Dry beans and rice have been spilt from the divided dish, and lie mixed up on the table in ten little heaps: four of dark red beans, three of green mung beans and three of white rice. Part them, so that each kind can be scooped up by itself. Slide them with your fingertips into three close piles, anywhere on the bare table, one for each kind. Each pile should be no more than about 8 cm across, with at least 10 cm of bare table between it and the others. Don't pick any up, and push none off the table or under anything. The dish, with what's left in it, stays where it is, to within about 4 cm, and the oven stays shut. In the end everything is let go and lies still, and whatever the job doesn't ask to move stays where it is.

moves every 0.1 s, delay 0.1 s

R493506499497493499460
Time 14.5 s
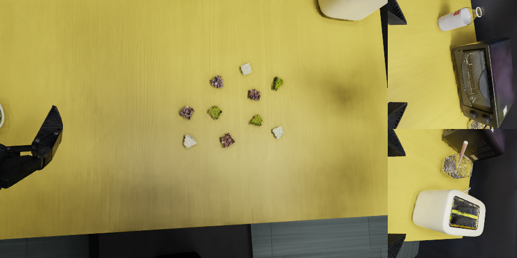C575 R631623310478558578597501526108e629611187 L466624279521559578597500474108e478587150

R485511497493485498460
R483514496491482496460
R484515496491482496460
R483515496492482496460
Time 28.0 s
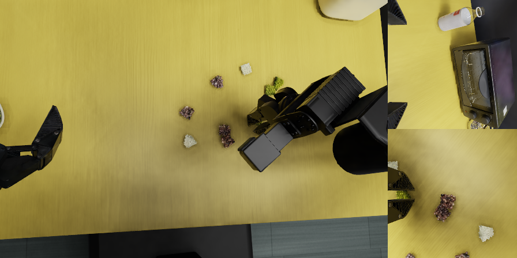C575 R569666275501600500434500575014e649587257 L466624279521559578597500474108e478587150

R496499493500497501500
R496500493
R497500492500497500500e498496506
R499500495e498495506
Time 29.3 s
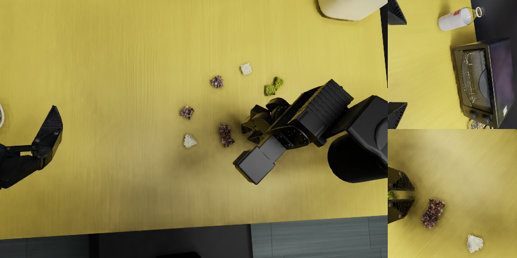C575 R567671272500600500430500572014e648587258 L466624279521559578597500474108e478587150

R515502512
R520500519500499500500
R522499523500498500500
R526499528501498499500
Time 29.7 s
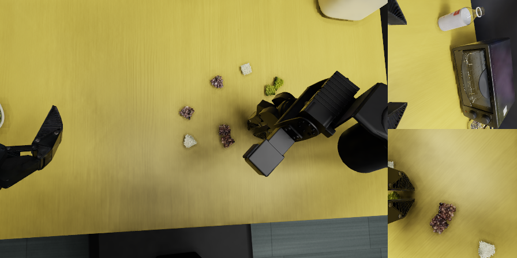C575 R573672276499600499428501569014e653584256 L466624279521559578597500474108e478587150

R527499529501498499500
R525499526
R522499524
R515499517
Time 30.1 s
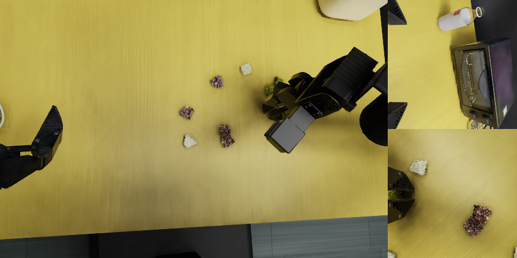C575 R581672285500600499426501568014e658579255 L466624279521559578597500474108e478587150

R512499514501500500500
R504495506
R501490502
R494485502500495500500
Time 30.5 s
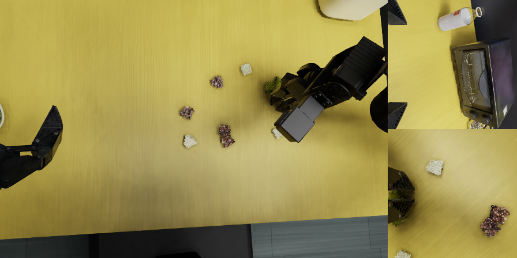C575 R585671288500600499426501568014e659576255 L466624279521559578597500474108e478587150

R492483506501490500500
R482488515501489500500
R472495519501489500500
R467499522501489501500e474511521
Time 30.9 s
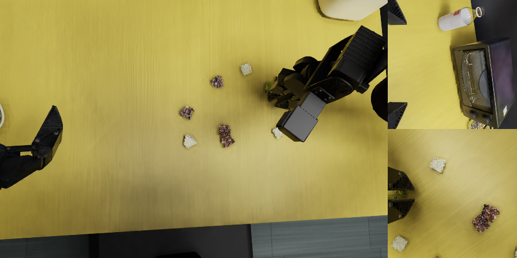C575 R577666292500600500417501556014e655576260 L466624279521559578597500474108e478587150

R468499521500489500500e473510520
R469499521500490500500
R470499519501491500500
R482499515501494500500
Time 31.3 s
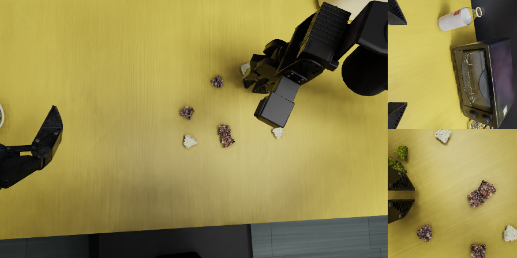C575 R565666299500600500410500543014e645578267 L466624279521559578597500474108e478587150

R486499511500495500500
R487500511500495500500
R485499510500495500500
R488500508500496500500
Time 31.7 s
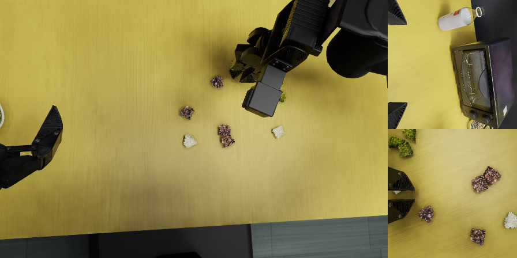C575 R559666302500600500407500536014e639578271 L466624279521559578597500474108e478587150

R491500506
R493500505500498500500
R494500504500497500500
R494501505
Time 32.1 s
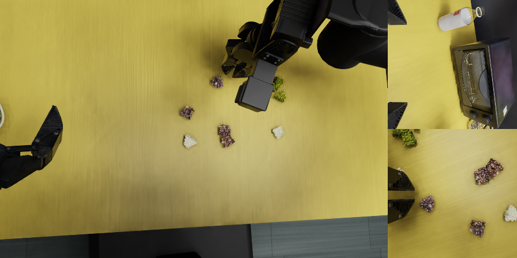C575 R555666304500600500405500532014e635578273 L466624279521559578597500474108e478587150

R495501504500498500500
R494500504
R497500503
hold
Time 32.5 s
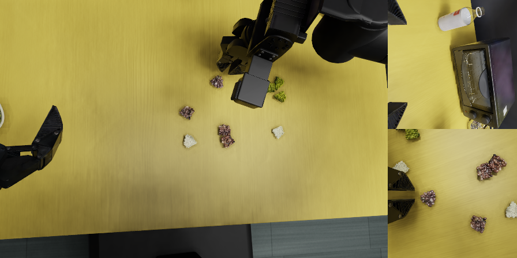C575 R553666305500600500405500530014e633578275 L466624279521559578597500474108e478587150

hold
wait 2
R501509501
R501517501
R501516498
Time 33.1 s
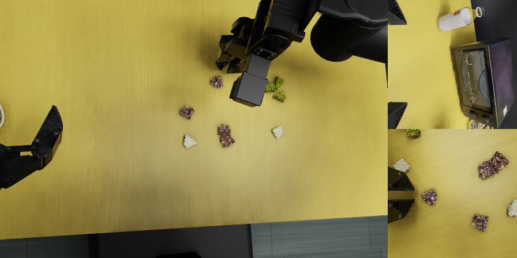C575 R553669306499600500405499530014e632579275 L466624279521559578597500474108e478587150

R500510495
R496504488500499499500
R493502480500498499500
R488501469499492500500
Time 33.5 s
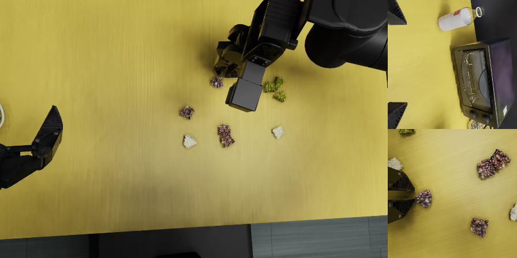C575 R552671303500600501404500529014e632580274 L466624279521559578597500474108e478587150

R488501465499487501500
R490501462500485500500
R492501461500485500500
R495501472499489500500
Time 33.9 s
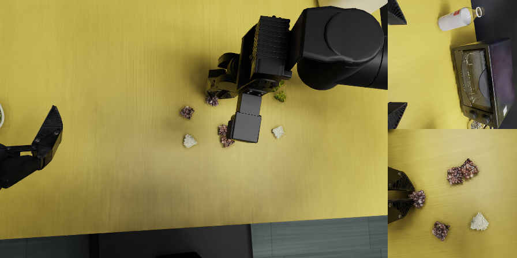C575 R549671290500600501401500513014e632581273 L466624279521559578597500474108e478587150

R497500473499489500500
R497500468500486500500e501506495
R498500473500488500500e501506495
R500501476499490500500
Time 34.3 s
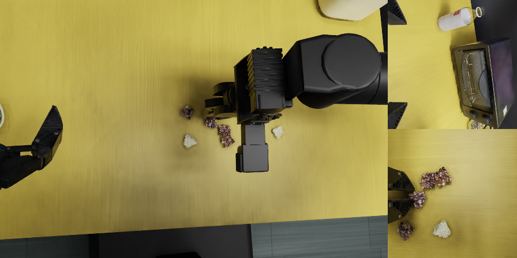C575 R548671279500600500400500495014e632583272 L466624279521559578597500474108e478587150

R501500475500489500500
R501500476500490500500
R502500483500493500500
R501496494500496500500
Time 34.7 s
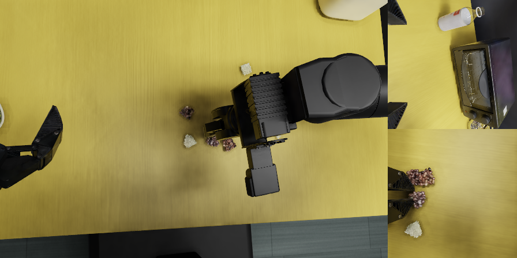C575 R548671270500600500402500481014e632583272 L466624279521559578597500474108e478587150

R500491501
R504486503500495500500
R508483502501490500500
R522489500501489500500
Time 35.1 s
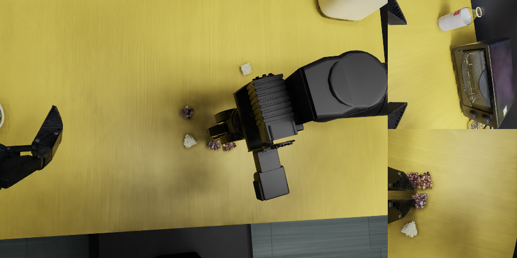C575 R549668269500600499403500475014e634581272 L466624279521559578597500474108e478587150

R532495498500489500500
R535500497500491499500
R534500497501490500500
R536500496500489500500
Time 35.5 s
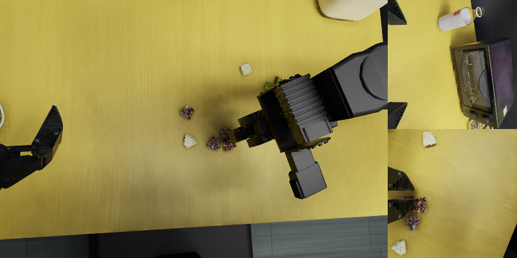C575 R560666268500600500408500460014e642575271 L466624279521559578597500474108e478587150

R536500497500490499500
R534499497501491500500e523492485
R534499496500490500500e523493483
R531499496500491500500
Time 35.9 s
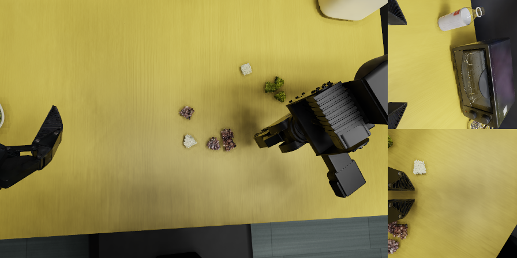C575 R577666267500600500417500445014e651570267 L466624279521559578597500474108e478587150

R518499499500495500500
R515499499500496500500
R515499499500495500500
R517499499501496500500
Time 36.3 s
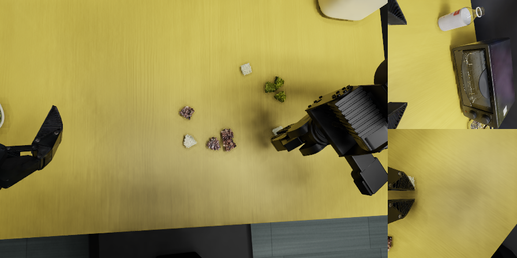C575 R583666266500600500421500439014e656568263 L466624279521559578597500474108e478587150

R513499498500497500500
R511500498500497500500
R508500500
R508500499500498500500
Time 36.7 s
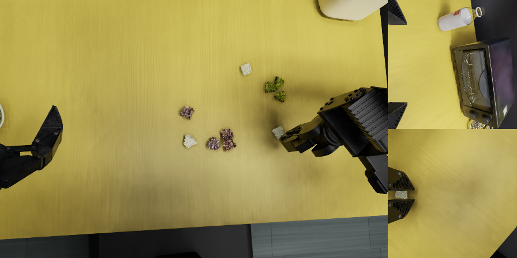C575 R588666266500600500424500436014e659566261 L466624279521559578597500474108e478587150

R507500498500497500500
R507500499
R506499499500498500500
R504499499
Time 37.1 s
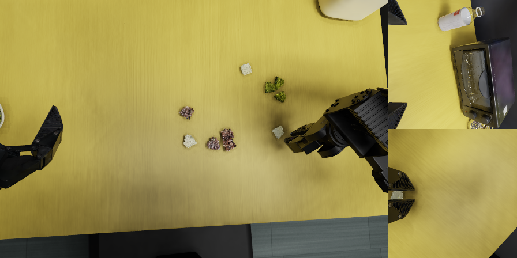C575 R591666265500600500426500433014e661565260 L466624279521559578597500474108e478587150

hold
hold
hold
R501509500500498500500
R501518501500497500500
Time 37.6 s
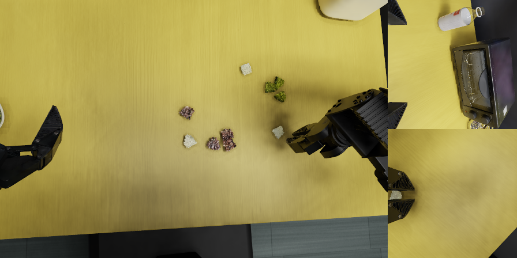C575 R591666266500600500426500432014e661565260 L466624279521559578597500474108e478587150

R500516500
R498510500
R492504507
R487502514
